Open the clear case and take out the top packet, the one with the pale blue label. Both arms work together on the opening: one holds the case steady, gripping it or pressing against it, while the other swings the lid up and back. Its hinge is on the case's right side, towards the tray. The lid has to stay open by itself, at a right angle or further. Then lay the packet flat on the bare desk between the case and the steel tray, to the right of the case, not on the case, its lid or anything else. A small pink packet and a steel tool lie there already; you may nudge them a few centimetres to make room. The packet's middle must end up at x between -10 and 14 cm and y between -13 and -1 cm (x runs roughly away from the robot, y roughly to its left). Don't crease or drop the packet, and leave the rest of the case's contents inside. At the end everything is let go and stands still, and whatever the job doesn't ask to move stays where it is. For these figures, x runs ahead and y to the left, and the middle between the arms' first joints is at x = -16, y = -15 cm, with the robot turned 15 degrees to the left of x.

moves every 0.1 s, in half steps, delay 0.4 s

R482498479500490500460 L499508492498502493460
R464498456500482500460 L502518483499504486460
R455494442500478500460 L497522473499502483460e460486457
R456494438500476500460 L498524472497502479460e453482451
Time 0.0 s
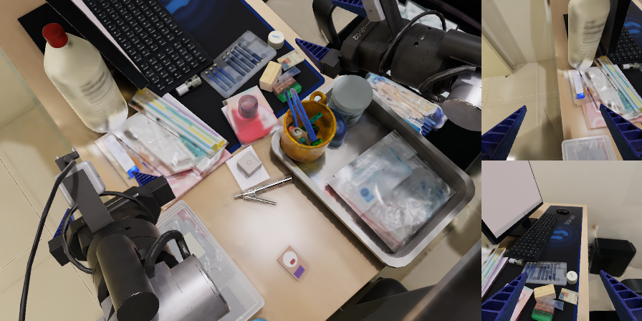C569 R529651374425526561563499577104e634643292 L448655297454559566583502556104e510648210

R459494440500476500460 L498524472495504482460
R462494440500476500460 L499522470497504482470
R463494436500476500474 L501520469497504479485
R463494436500476500492 L499522467497502479495e476486473
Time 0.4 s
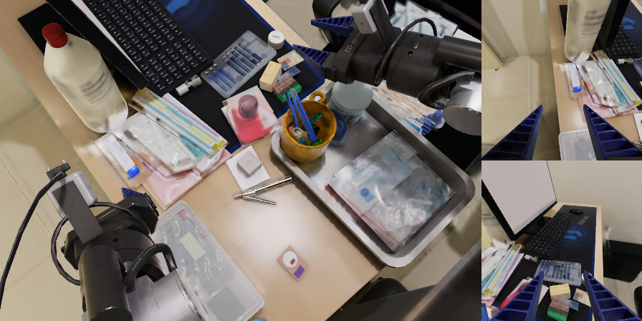C569 R522651363417526550551499586041e635642296 L449659294464565567584491553042e506647206

R466494433499476502500 L499518470497502479500e476484473
R470492431500476500500 L502520467497504479500
R471494430500476500500 L504518469497504479500
R474494429500474500500 L506520468497502479500
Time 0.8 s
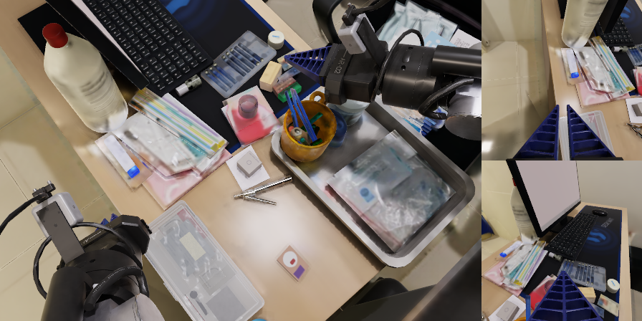C569 R514650350410527535536499593000e637640301 L450663288477570567584479550012e501644201

R477494429500474500500 L508518470497504479500
R478492431500476500500 L508518470496504478500e477482475
R481498428500476500500 L508518470497504479500e475478470
R485504426501474498500 L511520470497504479500
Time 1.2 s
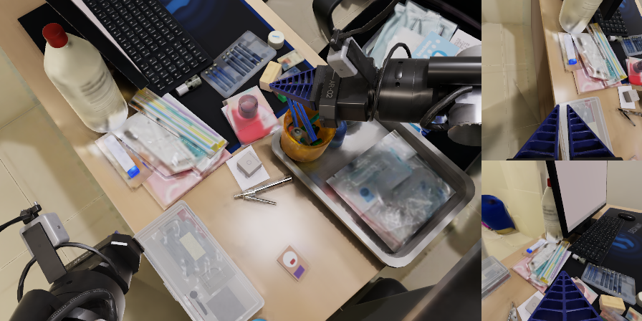C569 R508649336405527518519500598000e637638307 L451666282491574567581467548012e497642197

R487506427500474497500 L511518470496504478500
R490518433501476496500 L509516471496504478500
R493530435504478495500 L510514474498504477500e479478476
R497536436505478494500 L511516472498504477500e478474470
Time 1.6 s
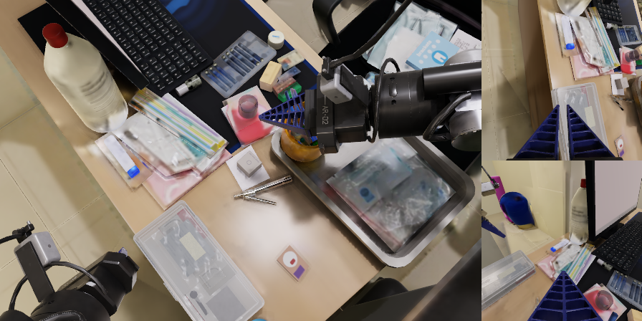C569 R505649321404528501501499600000e637636313 L454670277505575566577455546012e493639193

R499544443507480492500 L514520469497504479500
R499552449507482492500 L515518473497504479500
R501556450507482492500 L514516472496504478500
R503560457508484491500 L512514474497504479500e475474483
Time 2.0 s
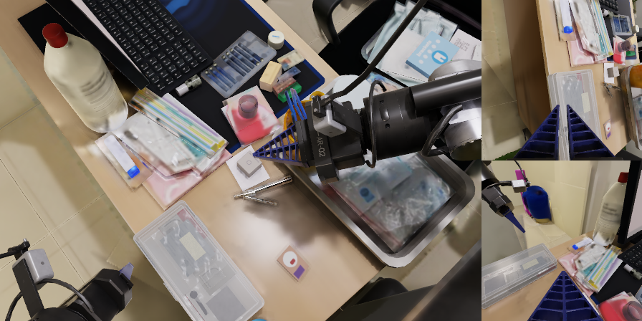C569 R503655306406532484482497598000e634635319 L457673270522574564569442543012e490635190

R505562464508486491500 L513514476497504479500e475470480
R504554469507488492500 L511518475496504480500
R501538477505492494500 L509512484498502485500
R500530482504494495500 L508508488498502490500
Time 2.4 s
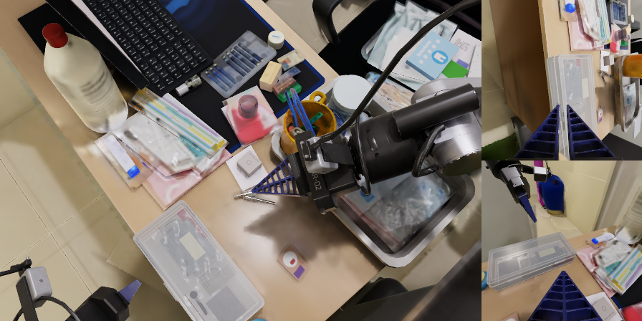C569 R503667297411538475470492595000e632635321 L460676265535570562561433542012e487632188

R500528484504494495500 L508506488498502490500e484478488
R501526487504494495500 L506506490498502490500e481474486
R501520490504494498500 L503510487498502493500
R502516491 L504506493500502494500
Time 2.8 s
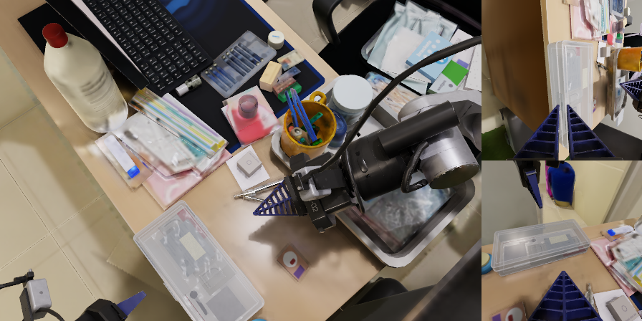C569 R504674293414543472465490593000e629636321 L462678262542568560555428542012e483629187

R501514493501498498500 L504504495
R502514494 L504504495498502496500
R501510493501498498500 L504502495e487482491
R501510493501496498500 L503502497500500494500e485478490
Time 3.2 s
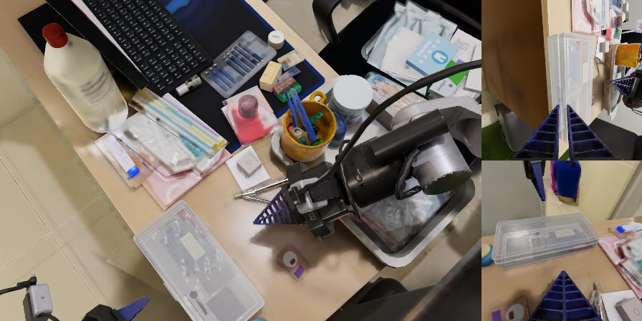C569 R504679290416545470461489591000e628636322 L463679261547565560552425542012e481626185

R500510494 L502506491
R500508497501498498500 L502506494
R500504497
hold
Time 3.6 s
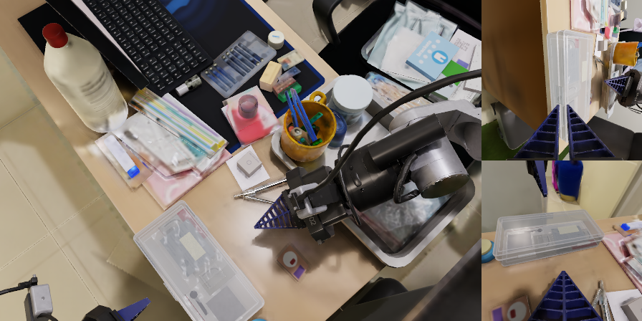C569 R504681289417546469459488591000e627637322 L463679260549564559550424542012e480625185

hold
hold
R485510492500496500500 L503512505505500494500
R469520486500492500500 L508526509511500488500
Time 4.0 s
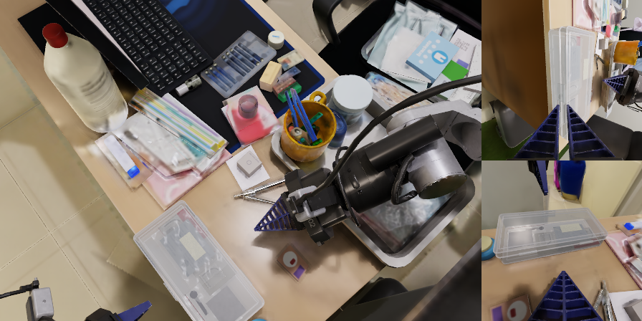C569 R505682289417547468459488590000e626637322 L464679259549564559549424542012e479624185

R456526483500492500500 L515538513513500482500
R453528480500492500500 L517542517516498479500
R463518481 L521528521510498485500
R472510486 L526514522504498493500
R481506489 L518502519e501498493
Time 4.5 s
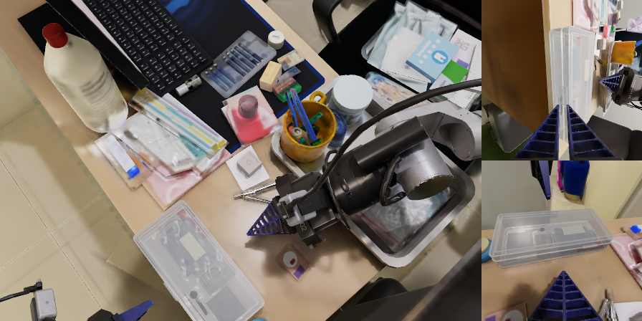C569 R498686286419547464454488588000e619638323 L465685261554555564543417535012e480627189

R485504492 L516502512e498494490
R494504498 L507500501
R498500499 L504496501
R500498497 L506488502
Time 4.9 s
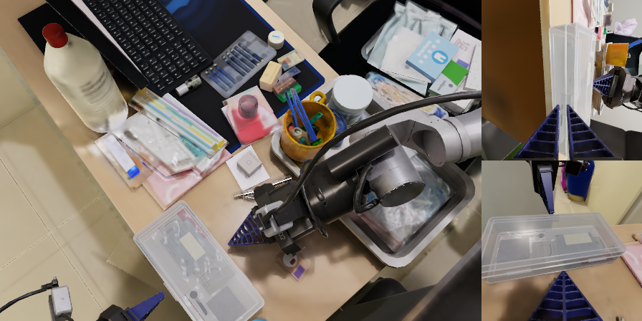C569 R493688283420547463453488588000e613639323 L469688265556549567538413532012e480629193

R500500497 L506480502503502497500
L506472505507502492505
L508470507509500489505
L509470508512500486510
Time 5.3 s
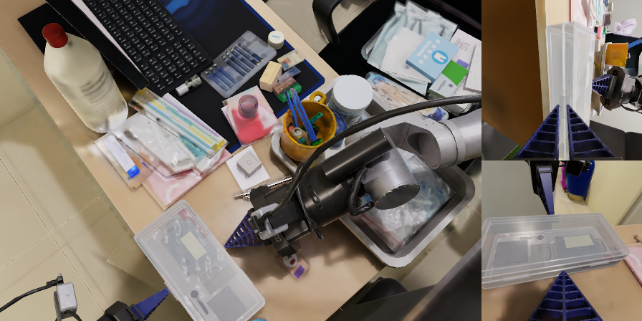C569 R492689283420547463453488587000e612640322 L470687265556550566538413533012e480629191

R498500499 L511474509513500485507e491496511
L514472512512500486508e493496505
L515476510508502488505
L518472513505502491500
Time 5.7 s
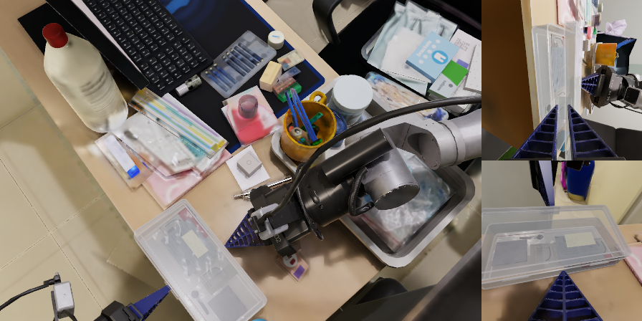C569 R492689283420547463453488588000e612640322 L471682266559542569532409528019e479628192

R500502500 L521472516504500495500
R500504500 L519472514499500504500
R500506500 L519472514493502508500e503482463
R500510500 L521470513487502518500e497470455
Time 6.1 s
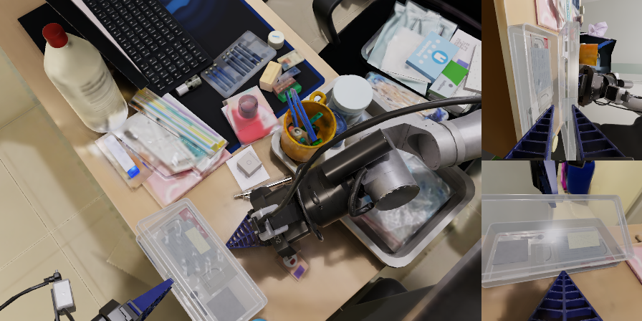C569 R492689283420547463453488588000e612640322 L473676269563532571524405521026e479628191

R502514501 L525470514482502524500
R503514503 L531468519479504527500
R503514503 L534468525478504528500
R503514503 L539474529477506530500
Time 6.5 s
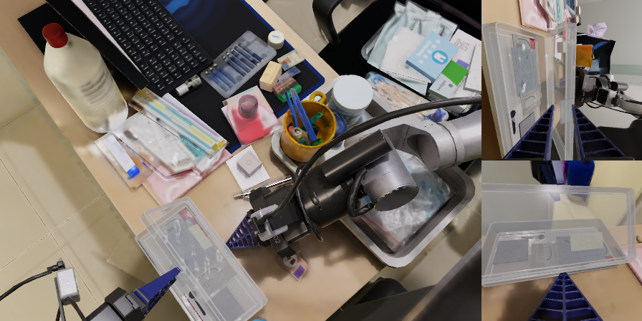C569 R492689282419546463453488588000e612640322 L476670272560540570529408527027e479625186

R503514503 L543480530475506529500
R502512501 L543484532476508527500
R503510503 L543488532476508527500
R513500506 L540492530476508527500
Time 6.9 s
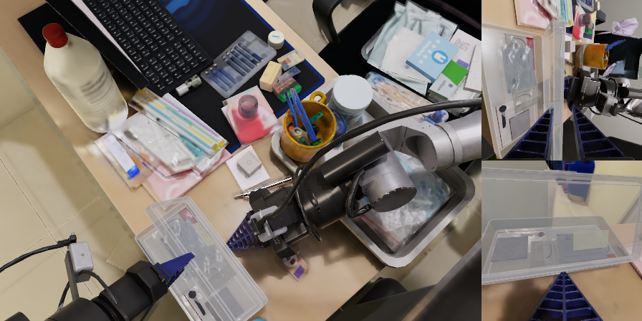C569 R492691283419546463453488588000e611640322 L482665276550563560546422543027e476617181

R524494513 L537494527476508527500
R538488520 L531498525476506527500
R544482525 L530500523475506526500
R547480525 L525500520474506527500
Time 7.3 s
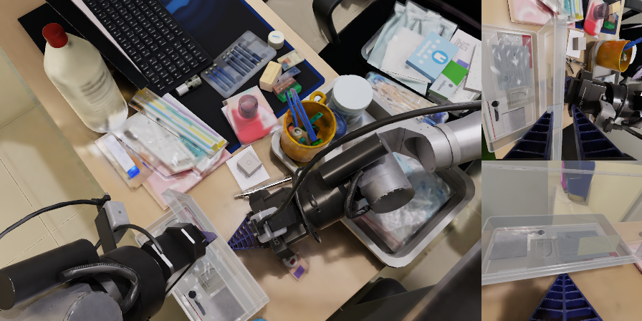C569 R493691283419546463453488587000e613639323 L490663283536583542562445556027e467611192

R546478524 L520498517474506527500
R537484519 L515496513477506523500
R528486517 L509498511480504520500
R521492513 L505486507483502517500e491454572
